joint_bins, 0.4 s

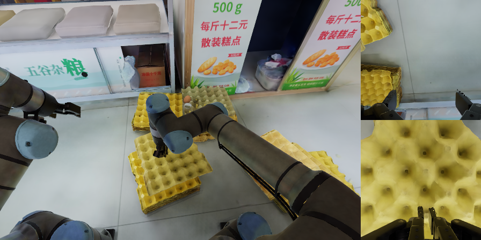R joints 118 -100 114 -106 -91 -36, 308 2 236, 2 0 -100, -90 43 -1, 11. L joints 72 -126 112 -104 -83 -15, 379 360 428, 47 -1 -88, 0 100 -1, 87. Camera -110 -49 920, 67 -3 -74, -5 -100 0

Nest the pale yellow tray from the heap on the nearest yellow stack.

141 146 136 102 128 141 1 128 128 128 128 128 128 254
